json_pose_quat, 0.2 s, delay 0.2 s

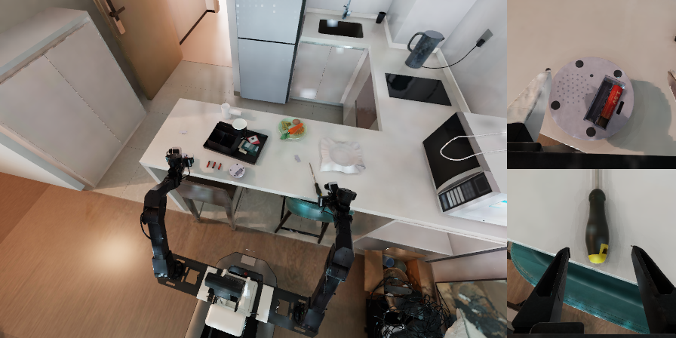R 548 -313 66, 70 30 -64, 39 -92 -1, 55. L 554 496 75, 82 39 -41, 41 -91 -4, 101. Camera 26 -81 1023, 51 14 -85, 28 -96 0
{"right": {"position": [0.548, -0.313, 0.066], "rotation": [0.087, -0.888, -0.180, -0.414], "gripper": 0.055}, "left": {"position": [0.554, 0.496, 0.075], "rotation": [0.130, -0.825, -0.165, -0.525], "gripper": 0.101}}

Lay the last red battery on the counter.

{"right": {"position": [0.538, -0.317, 0.073], "rotation": [0.090, -0.891, -0.180, -0.408]}, "left": {"position": [0.556, 0.495, 0.078], "rotation": [0.091, -0.851, -0.093, -0.509]}}
